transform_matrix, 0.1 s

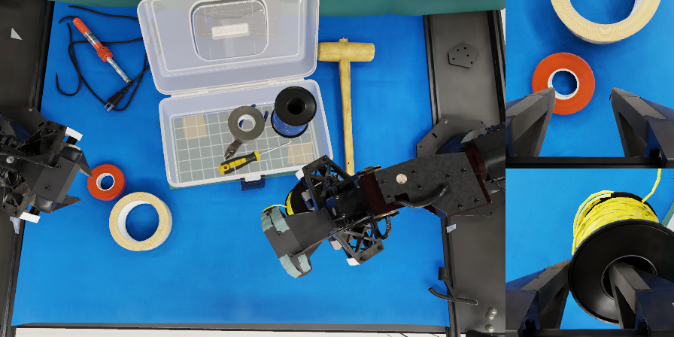R -120 -130 180, -5 7 -100, 86 51 -1, 25. L -71 280 124, -14 -38 -91, -93 36 0, 40. Camera -168 10 793, 20 -4 -98, 2 -100 5
right matrix: -0.506 0.861 -0.047 -0.120 0.858 0.509 0.069 -0.130 0.084 -0.006 -0.996 0.180; gripper: 0.025
left matrix: -0.332 -0.932 -0.145 -0.071 -0.849 0.363 -0.384 0.280 0.410 -0.005 -0.912 0.124; gripper: 0.040

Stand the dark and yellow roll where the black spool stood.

right matrix: -0.573 0.818 -0.060 -0.138 0.814 0.576 0.081 -0.155 0.101 -0.002 -0.995 0.184; gripper: 0.000
left matrix: -0.334 -0.932 -0.145 -0.071 -0.849 0.363 -0.383 0.281 0.409 -0.005 -0.912 0.124; gripper: 0.041
